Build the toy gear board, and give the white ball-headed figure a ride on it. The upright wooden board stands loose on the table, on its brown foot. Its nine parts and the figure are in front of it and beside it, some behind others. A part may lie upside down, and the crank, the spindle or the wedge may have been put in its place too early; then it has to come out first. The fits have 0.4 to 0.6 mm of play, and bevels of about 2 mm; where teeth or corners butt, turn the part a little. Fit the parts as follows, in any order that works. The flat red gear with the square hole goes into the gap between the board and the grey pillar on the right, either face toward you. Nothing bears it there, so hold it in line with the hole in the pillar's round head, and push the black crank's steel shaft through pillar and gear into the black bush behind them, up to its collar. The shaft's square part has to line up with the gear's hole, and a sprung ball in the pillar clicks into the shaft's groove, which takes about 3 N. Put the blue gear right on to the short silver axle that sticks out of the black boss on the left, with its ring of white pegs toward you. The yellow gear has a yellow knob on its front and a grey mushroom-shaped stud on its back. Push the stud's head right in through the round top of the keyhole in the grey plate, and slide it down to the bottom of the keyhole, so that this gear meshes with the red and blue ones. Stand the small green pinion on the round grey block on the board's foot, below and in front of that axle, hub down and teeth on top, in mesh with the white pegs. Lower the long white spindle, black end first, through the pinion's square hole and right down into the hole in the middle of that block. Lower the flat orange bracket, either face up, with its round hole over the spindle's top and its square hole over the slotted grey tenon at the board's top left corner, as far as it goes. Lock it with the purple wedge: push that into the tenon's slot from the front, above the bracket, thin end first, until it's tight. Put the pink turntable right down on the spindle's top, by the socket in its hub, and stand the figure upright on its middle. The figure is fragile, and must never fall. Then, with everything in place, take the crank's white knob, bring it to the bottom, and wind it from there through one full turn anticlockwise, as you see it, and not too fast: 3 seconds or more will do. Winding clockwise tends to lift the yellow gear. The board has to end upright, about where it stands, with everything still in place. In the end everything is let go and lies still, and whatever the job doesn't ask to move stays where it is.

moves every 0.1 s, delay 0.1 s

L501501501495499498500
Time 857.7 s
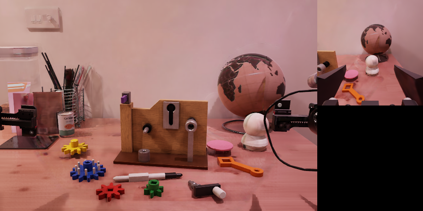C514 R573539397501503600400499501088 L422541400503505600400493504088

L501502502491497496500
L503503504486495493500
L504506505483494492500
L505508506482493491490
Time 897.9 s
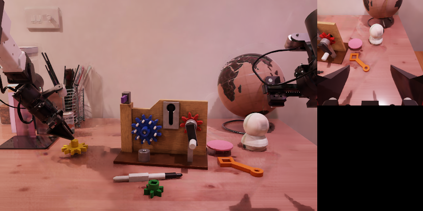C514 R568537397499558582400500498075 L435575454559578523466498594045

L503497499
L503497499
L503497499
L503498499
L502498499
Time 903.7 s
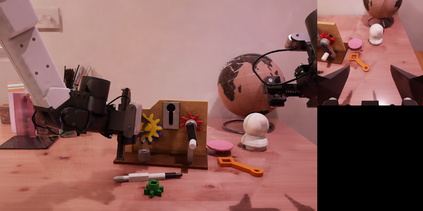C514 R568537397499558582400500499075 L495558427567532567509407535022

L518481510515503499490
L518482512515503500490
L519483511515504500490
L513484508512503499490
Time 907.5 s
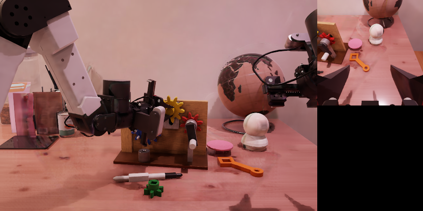C514 R568537397499558582400500499075 L509551440573511567516401499022

L500500504500500495490
L501499504500500502490
L500499504501500504490
L499501505
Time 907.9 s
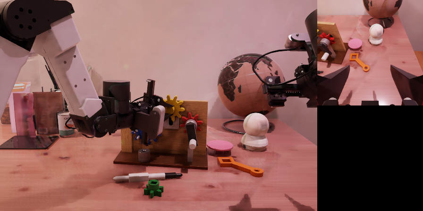C514 R568537397499558582400500499075 L509551441574508567512401498022

L498501505
L498501504
L498501504
L498501504
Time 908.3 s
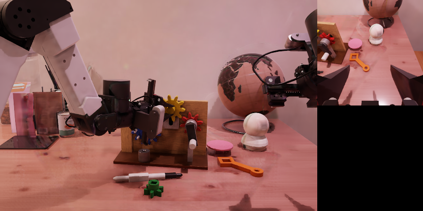C514 R568537397499558582400500499075 L510551441575509566513401498022

L498501504
L498501504
L498501503
L498501503
L498501502
L498500502
L498500502
L499500502
L499501502
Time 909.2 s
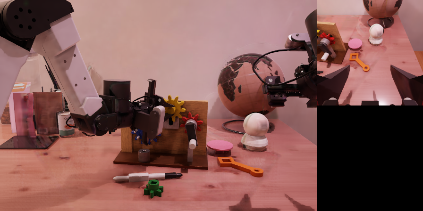C514 R568537397499558582400500499075 L510551441575509566514401497022

L499501501
L499500501
L499500502
L499501501
L499501501
L498502501
L498503501
L498504501
L498505502
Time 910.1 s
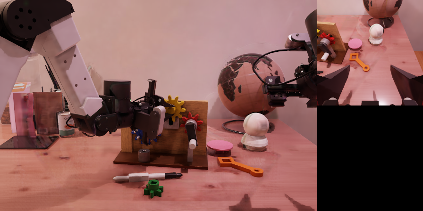C514 R568537397499558582400500499075 L510551441575508566514401497022

L498506501
L498507501
L498507501
L498506501
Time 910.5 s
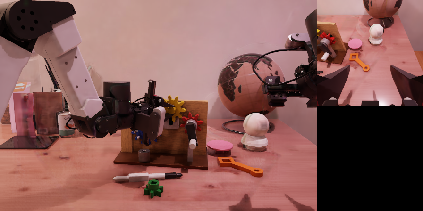C514 R568537397499558582400500499075 L510551441575507566513401496022

L498506501
L498506501
L498507501
L498507501
L498506501
L498507501498498501490
L498507501498498501490
L498506501
L498506502498498501490
L498507502498498501490
L497507502498498501490
L496507502498499501490
L496508501498499502490
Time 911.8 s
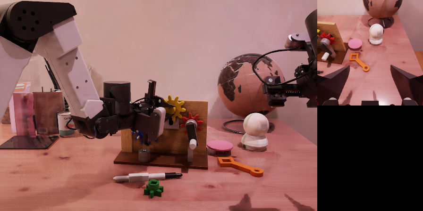C514 R568537397499558582400500499075 L510551442575506566513401495022

L496508500498499502490
L497508499497500502490
L496509499497500501490
L496510499497500501490
L496510499
L497510499497500502490
L498511499497500501490
L500512499497500500490
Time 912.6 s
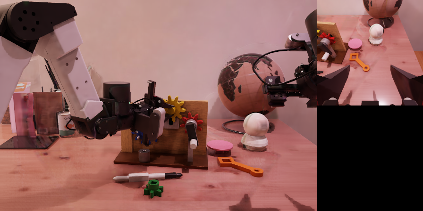C514 R568537397499558582400500499075 L510551442575506566512401495022

L499512499497500500490
L498513499496500500490
L499514499496500500490
L499514499496500500490
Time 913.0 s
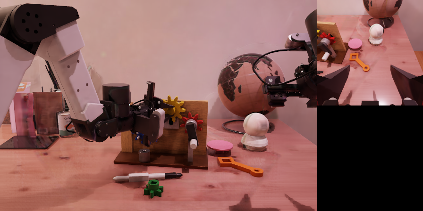C514 R568537397499558582400500499075 L510551441575504566510401494022

L499514499496500501490
L499514499495500501490
L500514499495500502490
L500514499495500502490
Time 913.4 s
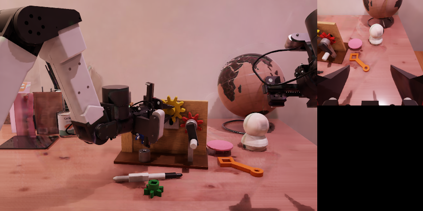C514 R568537397499558582400500499075 L510551442575502566508400494022

L500514499495500503490
L499514499496500503490
L499513499496500503490
L499513499496500503490
L500514499496500503490
L500513499496500502490
L499513499495500502490
L499514499495500503490
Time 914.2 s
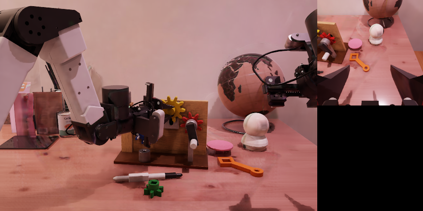C514 R568537397499558582400500499075 L510551442575502566507400494022

L500514499495500503490
L499505499496500505490
L497497499496500507490
L497498500497500506490
L499498501
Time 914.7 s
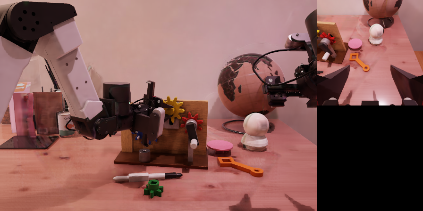C514 R568537397499558582400500499075 L509551442574508567513401497022

L500501501
L499502501
L499503500
L498504501
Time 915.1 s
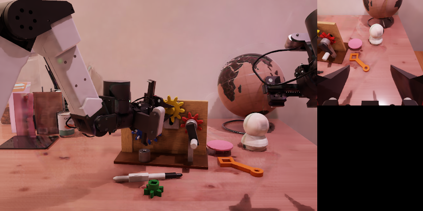C514 R568537397499558582400500499075 L509551442574509566514401497022

L498504501
L498504501
L498504499
L497504497
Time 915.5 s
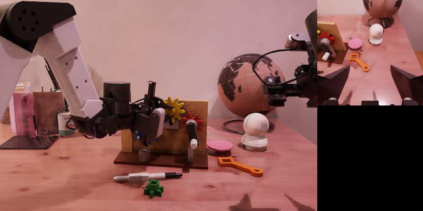C514 R568537397499558582400500499075 L510552442575508566514401497022

L497504498
L497504498
L498504498
L499505498
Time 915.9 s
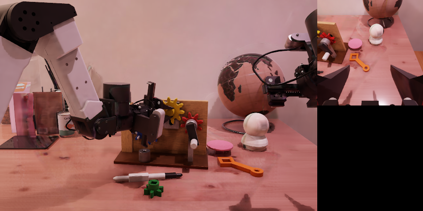C514 R568537397499558582400500499075 L509552442574508567514401496022

L500506497
L502506497498500499490
L501506498
L498506499498500498490
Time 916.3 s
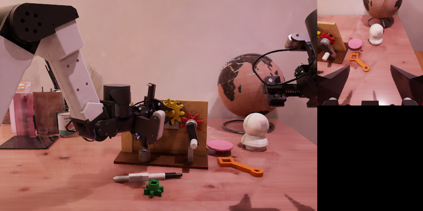C514 R568537397499558582400500499075 L509553442574508567514401497022

L499505498498501497490
L500505497498501497490
L500505497498501498490
L500504498
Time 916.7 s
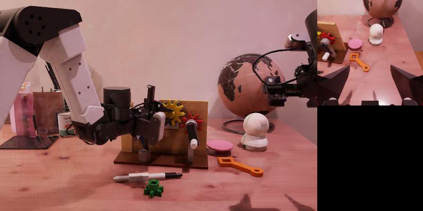C514 R568537397499558582400500499075 L509554442574506567511401497022

L500504498
L500504497
L500504497
L500504498
L500504498
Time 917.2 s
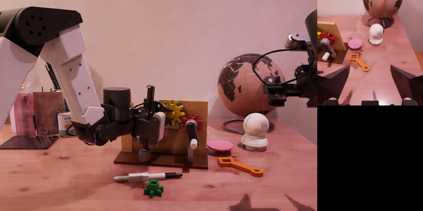C514 R568537397499558582400500499075 L509554442574506567510401497022

L501502498
L501502498
L501502498
L501502498
L501502498
L500502498
L500502499
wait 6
L501505499499501498490
L502508499499501497490
L502513499
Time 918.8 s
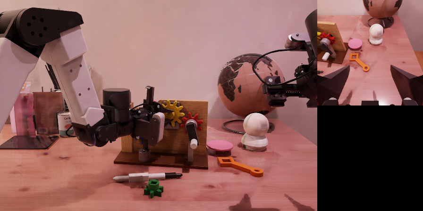C514 R568537397499558582400500499075 L509555442574505567508400498022

L501513500
L500510500
L500509500
L500510500
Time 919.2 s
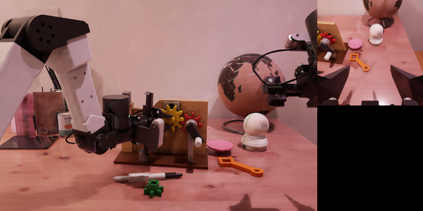C514 R568537397499558582400500499075 L509558442574503567507400498022

L500512500
L500512500
L500512500
L500509500
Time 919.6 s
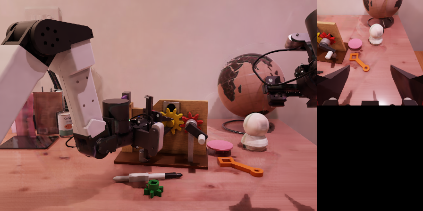C514 R568537397499558582400500499075 L509560442574503567506400498022

L501506500
L501505500
L500505500
L500504500
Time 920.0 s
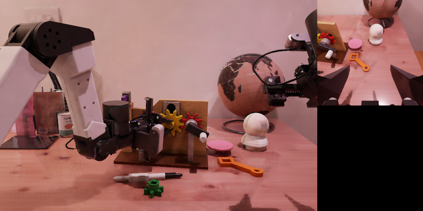C514 R568537397499558582400500499075 L509561442574503567506400498022

L501504500
L500504500
L500503500
hold
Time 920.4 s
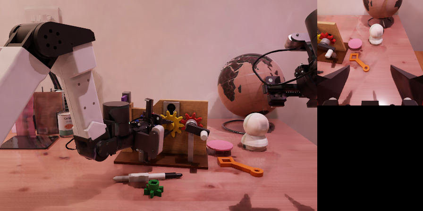C514 R568537397499558582400500499075 L509562442574504567507400499022

hold
hold
L500500500500500500514
L500500500500500500514
L500500500500500500512
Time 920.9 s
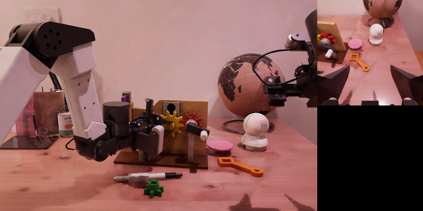C514 R568537397499558582400500499075 L509563442574505567507400499028

L500495500
L501495501
L501495501
L500495500
L501495500
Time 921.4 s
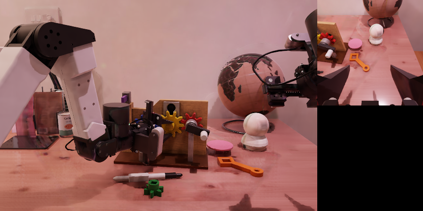C514 R568537397499558582400500499075 L509564442574506567508400500035

L501495501
L500496500
L500497500
L500498500
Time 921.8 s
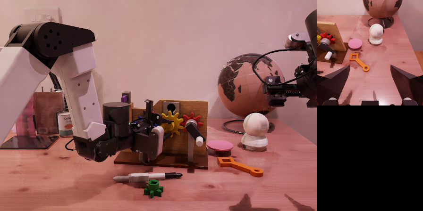C514 R568537397499558582400500499075 L509563442574505567508400500035

hold
hold
L490499491
L480499481
R492504500496497498500 L477493480497497495500
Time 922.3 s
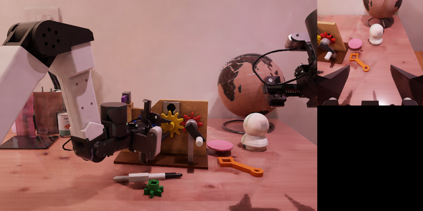C514 R568537397499558582400500499075 L506563440574505567508400500035

R483507499491494497500 L480486483494493491500
R474513499489492496492 L481480487492491489500
R470517499488492496492 L482478488492491489500
R469518499489493496495 L482480490492492490500
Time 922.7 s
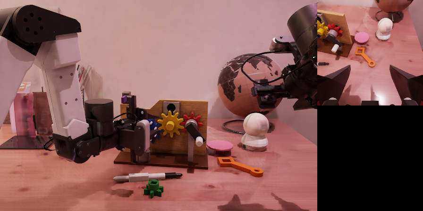C514 R560540397493566575401503489070 L498557434569503572498400506035

R469516499490494496494 L482482490491492490500
R468516499491495496495 L481483490490492491500
R468517499491495496500 L482482490491492491500
R480512500494497497500 L488490493493495494500
